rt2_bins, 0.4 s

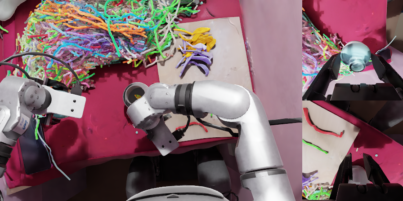R 183 32 41, -11 -7 -99, -47 88 -1, 24. L 253 257 133, -1 1 -100, -96 29 1, 67. Camera 156 -17 718, 14 8 -99, -10 -99 -10

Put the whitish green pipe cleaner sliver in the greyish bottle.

0 127 128 121 127 127 122 197 128 128 128 128 128 128 80
